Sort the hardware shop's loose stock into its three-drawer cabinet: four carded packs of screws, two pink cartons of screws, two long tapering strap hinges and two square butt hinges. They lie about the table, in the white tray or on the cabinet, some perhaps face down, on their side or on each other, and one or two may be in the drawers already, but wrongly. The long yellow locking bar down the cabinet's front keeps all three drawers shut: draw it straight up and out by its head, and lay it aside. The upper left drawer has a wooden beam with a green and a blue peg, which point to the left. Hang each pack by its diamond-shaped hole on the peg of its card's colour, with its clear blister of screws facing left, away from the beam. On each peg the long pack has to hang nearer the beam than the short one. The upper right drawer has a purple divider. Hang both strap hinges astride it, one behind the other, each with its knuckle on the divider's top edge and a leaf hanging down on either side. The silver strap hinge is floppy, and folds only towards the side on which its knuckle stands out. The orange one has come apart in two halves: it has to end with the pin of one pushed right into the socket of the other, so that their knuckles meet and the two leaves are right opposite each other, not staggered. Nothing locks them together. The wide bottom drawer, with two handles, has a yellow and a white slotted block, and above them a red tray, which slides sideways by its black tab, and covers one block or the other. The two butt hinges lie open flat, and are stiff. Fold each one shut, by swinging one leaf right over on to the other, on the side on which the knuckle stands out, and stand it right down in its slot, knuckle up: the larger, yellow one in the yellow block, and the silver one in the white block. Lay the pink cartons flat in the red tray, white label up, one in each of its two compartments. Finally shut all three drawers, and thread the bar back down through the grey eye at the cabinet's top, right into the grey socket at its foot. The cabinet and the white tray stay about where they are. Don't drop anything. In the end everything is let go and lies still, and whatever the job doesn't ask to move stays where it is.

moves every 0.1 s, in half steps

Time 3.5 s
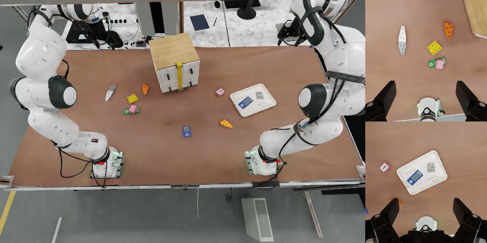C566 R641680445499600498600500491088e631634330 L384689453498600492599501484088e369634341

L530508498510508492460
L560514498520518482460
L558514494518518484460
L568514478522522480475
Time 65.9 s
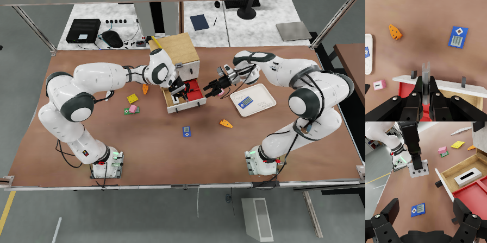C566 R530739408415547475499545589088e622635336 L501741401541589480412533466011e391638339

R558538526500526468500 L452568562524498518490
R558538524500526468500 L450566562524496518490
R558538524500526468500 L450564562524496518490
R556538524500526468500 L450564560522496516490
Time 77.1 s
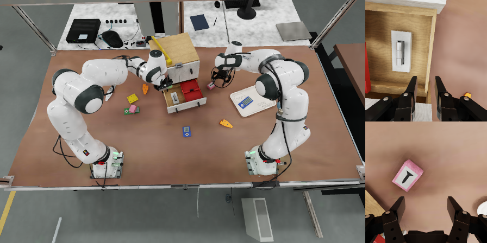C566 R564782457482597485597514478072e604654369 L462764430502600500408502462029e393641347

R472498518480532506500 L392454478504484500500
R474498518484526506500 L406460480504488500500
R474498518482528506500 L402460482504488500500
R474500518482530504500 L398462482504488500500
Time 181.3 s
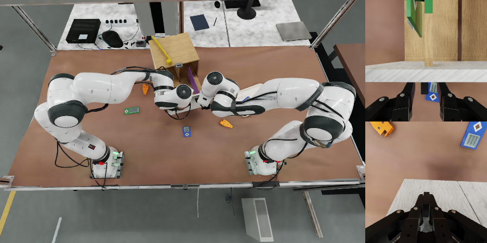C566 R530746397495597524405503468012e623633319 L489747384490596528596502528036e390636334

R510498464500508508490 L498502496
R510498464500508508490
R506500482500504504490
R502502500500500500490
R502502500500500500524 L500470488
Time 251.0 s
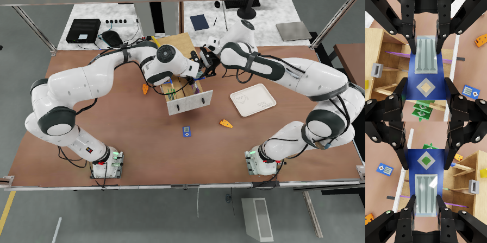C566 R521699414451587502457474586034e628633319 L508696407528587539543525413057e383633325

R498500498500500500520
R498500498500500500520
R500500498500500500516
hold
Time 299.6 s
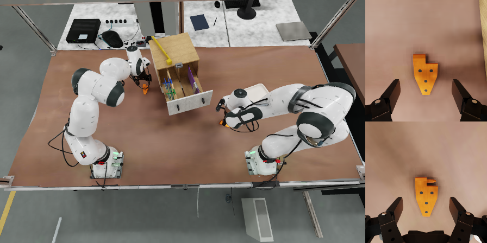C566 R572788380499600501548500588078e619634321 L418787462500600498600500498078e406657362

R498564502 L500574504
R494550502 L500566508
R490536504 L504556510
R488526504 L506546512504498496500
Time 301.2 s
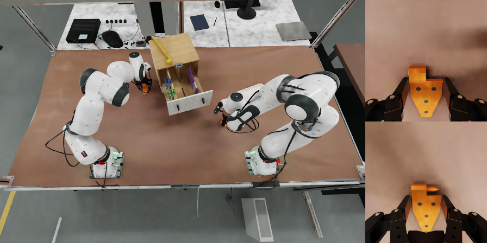C566 R572797381500600500549500587055e615636336 L418799463500600500600500499055e409663367

L500494496
L502496494
L502496492
L502496492
L500496494
R500498500500500500460 L500496494500500500460
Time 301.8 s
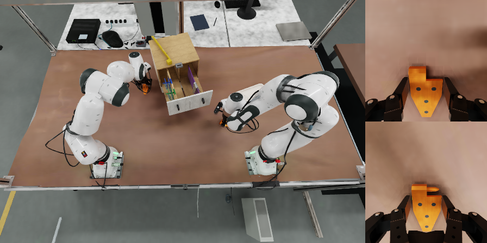C566 R572797381500600500549500587055e615636336 L418799463500600499600500499054e409663367

R502498500500500500460 L500494496500500500460
R502498500500500500460 L500494496500500500460
R502500500500500500460 L500498494500500500460
R502500500500500500460 L500498496500500500460
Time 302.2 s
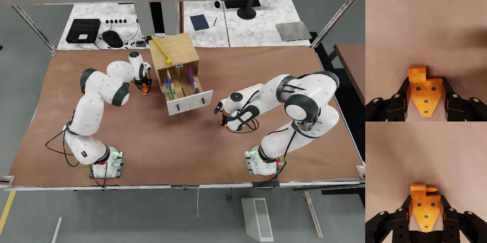C566 R572797381500600500549500587046e615636336 L418798463500600499600500499046e409663367

R502500500500500500460 L500496496500500500460
L500496496
L500496496
L500498496
L500498496
L498498496
L498500496
R502452502 L498454492
R504406504500498502490 L500408490502502500490
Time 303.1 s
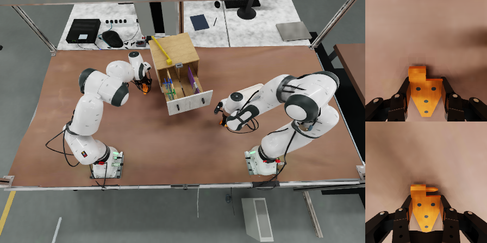C566 R572797380500600498550502586046e616636334 L419796462501600499600499499046e408661365

R512364520504492510490 L498372470508514494490
R520332538510486518490 L494354448512524490490
R518360530512488516490 L490392446510522492490
R516364528512486522490 L492400432514528488490
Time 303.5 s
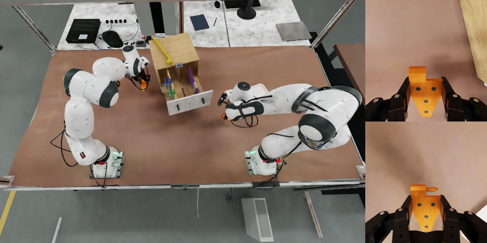C566 R573779387494600500547503588046e623634315 L420778458507600503599493490046e400649356

R512370524512484526490 L496404428520534486490
R496366524510480532490 L512396428524542484490
R480356526510478536490 L528384424526544482490
R454346522508478540490 L546376428526546480490
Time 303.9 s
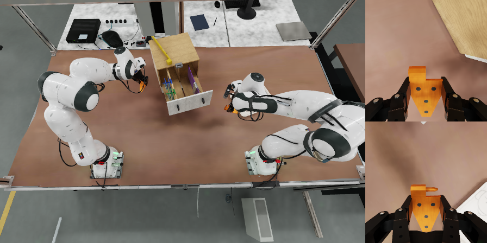C566 R574762394481598505539503592046e632635301 L423764447517598510595487470046e386638344

R432342520508476540490 L556374432528546478490
R418342516508476542490 L564376440528546478490
R410344514508476540490 L570378446528546478490
R404348512508474540490 L578380450530546478490
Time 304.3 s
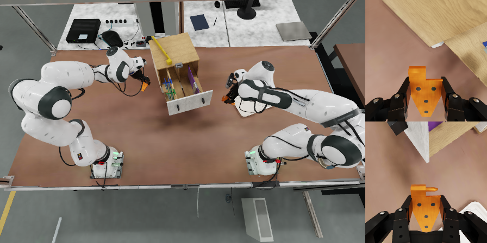C566 R565741399464593507530504595046e639638295 L434747437532594515583480448046e368632333

R400350510508474540490 L582380456530546478490
R394354506506474542490 L586382460530544478490e432498454
R392358504506474542490 L588384464530544478490e444500462
R386364499506474542490 L594386468530542478490
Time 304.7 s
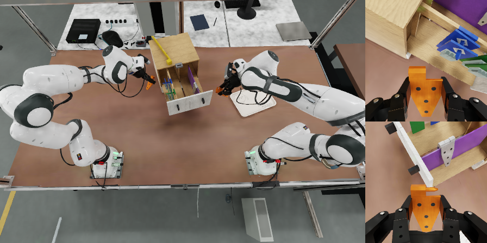C566 R551722402447585507519504598046e643638297 L448731428546587516565480427046e357632326

R380370499506474540490 L596388472528542476490
R372380497506474540490 L604392476528542476490
R364388497506474538490 L610392481526542474490
R358398499506474538490 L618392491526540474490
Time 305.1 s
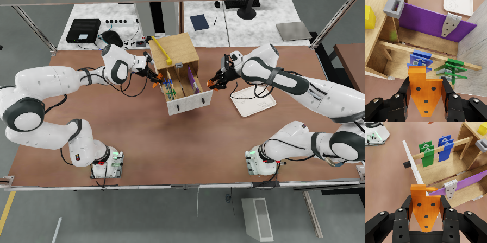C566 R534705401432573504508502600046e645637301 L462718421559579514543483411046e352632325

R354404505506476536490 L622394499526540474490
R368440517504482528490 L616406507524536478490
R382474529504486520490 L608416512522530480490
R394502538502490514490 L600428518520528482490
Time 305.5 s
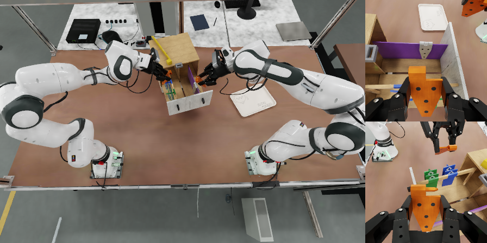C566 R518698402424564500500500600046e640635309 L478705416571570508522489403046e352633328

R422506532502494510490 L572450526516516490490
R446500522500496508490 L574458528516516492490
R466486512500496508490 L582458528516516492490
R480476504502496508490 L590456526516520492490
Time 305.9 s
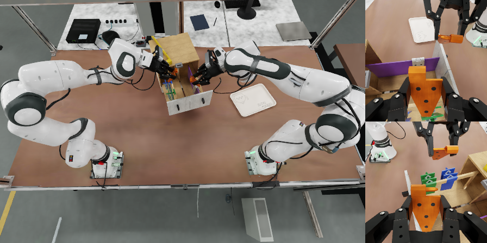C566 R511701405423564499499500600046e634633316 L487699414577564503510493401046e354633331

R484472500502496510490 L578462530514514494490
R486474498502496510490 L572480528512508498490
R488480498500498508490 L564494526510504500490
R494488498 L560502522508502502490
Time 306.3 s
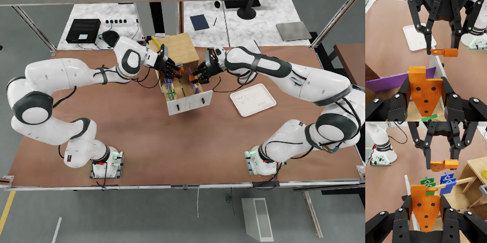C566 R510698405421561499498500600046e635633316 L494697413579561500503496400046e360632333

R496494498 L554504522508500502490
L550502524508498502490
L544500526508498500490
L542498528508498500490
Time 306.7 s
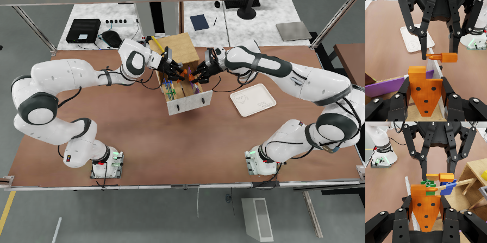C566 R509698405421561499498500600046e635633316 L499699411579561499501496400046e364632333

L540496530508496500490
L540496530508496500490
L538496530508496500490
L532494532508496502490
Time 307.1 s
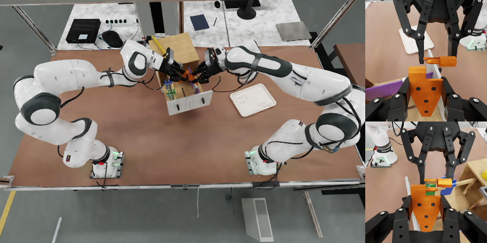C566 R509698405421561499498500600046e635633316 L501700410579561498500497400046e366632333

L528494534508496502490
L524490534508494502490
L524490534508494502490
L524490534506494502490
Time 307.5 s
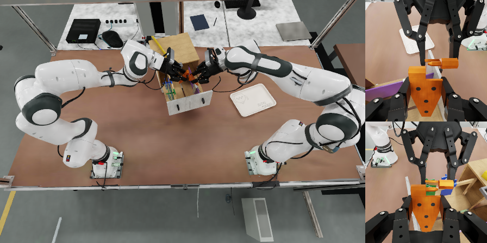C566 R509698405421561498498500600046e635633316 L502699411579561499500498400046e367632332

L522494530506496502490
L518500524504496502490
L512506514
L504506506
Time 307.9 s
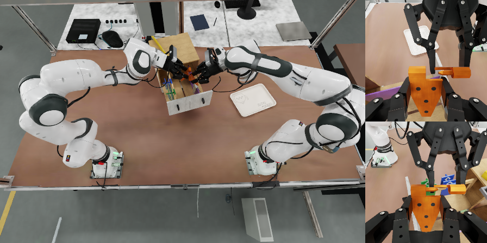C566 R509698405421561498498500600046e635633316 L505699415579562502502500400046e372632332

hold
L494498498
L492494496
L494494494
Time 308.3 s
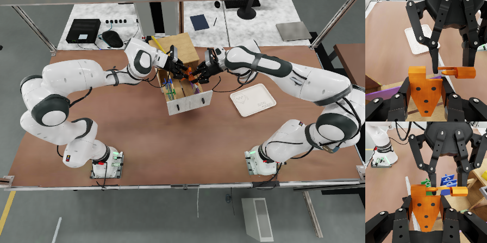C566 R509698405421561498498500600046e635633316 L505699416578562503503500400046e373632332

L496494492
L496494492
L496494492
L496494492
L496494492
L496496492
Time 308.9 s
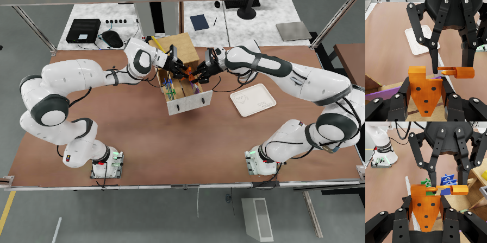C566 R509698405421561498498500600046e635633316 L505699416579562503503500400046e373632332

L496500492
L496504492
L498506492
L498504494
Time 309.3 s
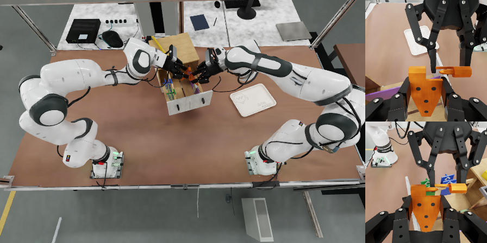C566 R509698405421561498498500600046e635633316 L504699415579561502502500400046e372632332

L500502496
hold
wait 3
L500500498
L500500492
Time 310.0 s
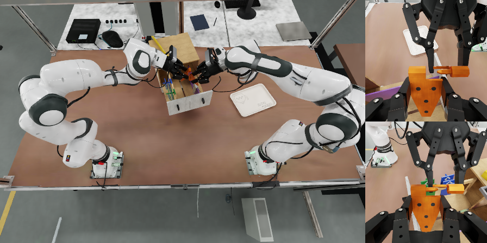C566 R509698405421561498498500600046e635633316 L504699414579561501502499400046e371632332

L500500486
L500500484
L498500490
L496500496
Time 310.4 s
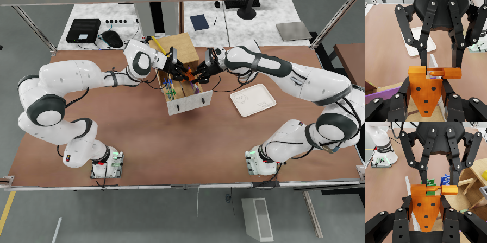C566 R509698405421561498498500600046e635633316 L505698412579561500501499400046e370632332

L496502502
L496502504
L496502504
L496502506
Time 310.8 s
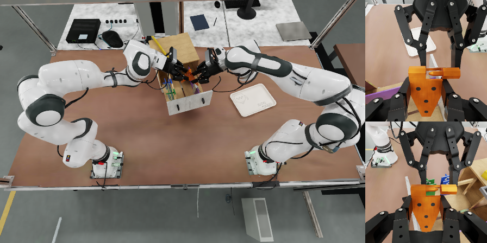C566 R509698405421561498498500600046e635633316 L505698412580560501501499400046e370632332

L496502500
L498502496
L498502490
L498502488
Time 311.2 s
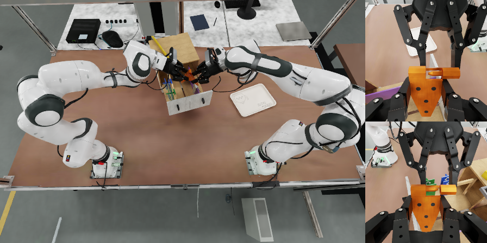C566 R509698405421561498498500600046e635633316 L505699411579561502502500400046e369632332

L498502484
L498500482
L496500486
L496500484
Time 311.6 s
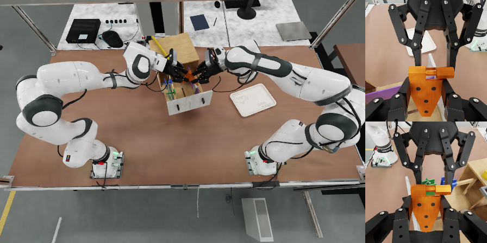C566 R509698405421561498498500600046e635633316 L505699409579561502502501400046e368632332

L498500482
L500498482
L500498480
L500498480
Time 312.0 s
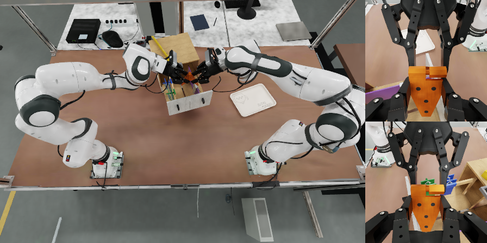C566 R510698405421561498498500600046e635633316 L505699407579561502502500400046e366632332

L500498482
L500498482
L500498480
L500498478
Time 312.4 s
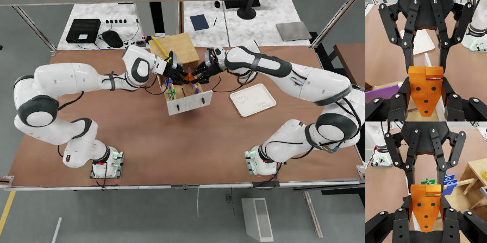C566 R509698405421561498497500600046e635633316 L505699405579561503503501400046e365632332

L502498480
L502498482
R504500504 L502496482
R504500504 L502496482
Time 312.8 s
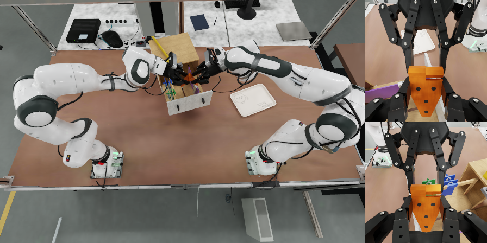C566 R509698404421561498497500600046e635633316 L504699405579561503504501400046e365632332

R504500504 L502496482
R504500504 L502496484
R504500506 L504496484
R504500506 L504496484
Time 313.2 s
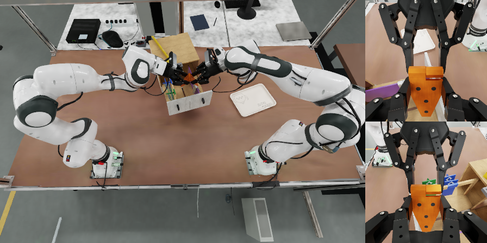C566 R509698404421561497497500600046e635633316 L504699405579561504504501400046e365632331

R504500506 L504496484
R504500506 L502498492498502500490
R504498506 L500498500500500500490
R504498506 L500498500500500500520
R504500506 L500498500500500500520
R504498506 L500498500500500500520
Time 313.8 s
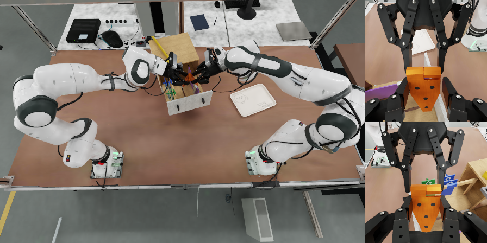C566 R509698405421561498498500600046e635633316 L505699404579561503504501400058e365632331

L500500502500500500514
R498500496 L496504508
R498500494 L496506508
R498500494 L496506508
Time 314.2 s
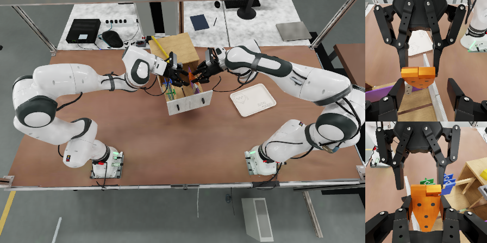C566 R510698406421561499498500600046e635633316 L505698404579561503503501400066e364632331

R498500494 L496506508
R498500494 L496506506
R498500494 L498504506
R498500494 L500502504
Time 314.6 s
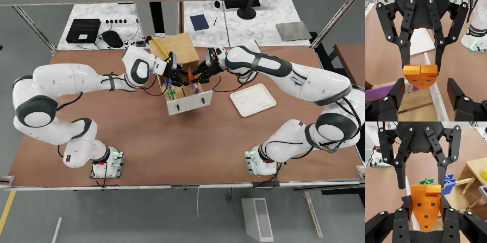C566 R510698406421561499498500600046e635633316 L504699405579561504504501400066e364632331

R498500494
R498500494
R498500496
L480482498
